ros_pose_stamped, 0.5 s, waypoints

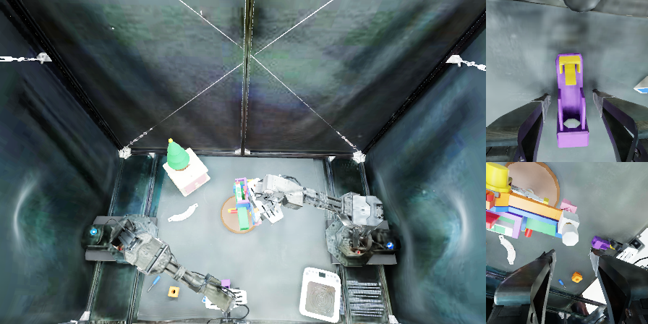R 44 -56 333, -5 3 -100, -86 -50 3, 35. L -213 59 18, 6 1 -100, -12 99 0, 46. Camera -217 19 1256, 44 -1 -90, 1 -100 2
right_pose: {position: {x: 0.0443, y: -0.0565, z: 0.3327}, orientation: {x: 0.866, y: -0.499, z: -0.027, w: 0.001}}
right_gripper: {position: 0.0354}
left_pose: {position: {x: -0.2134, y: 0.0589, z: 0.0183}, orientation: {x: -0.060, y: 0.998, z: 0.004, w: 0.029}}
left_gripper: {position: 0.0455}

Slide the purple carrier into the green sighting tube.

right_pose: {position: {x: 0.0440, y: -0.0565, z: 0.3326}, orientation: {x: 0.866, y: -0.499, z: -0.027, w: 0.001}}
right_gripper: {position: 0.0357}
left_pose: {position: {x: -0.2123, y: 0.0575, z: 0.0189}, orientation: {x: -0.060, y: 0.998, z: 0.003, w: 0.030}}
left_gripper: {position: 0.0374}
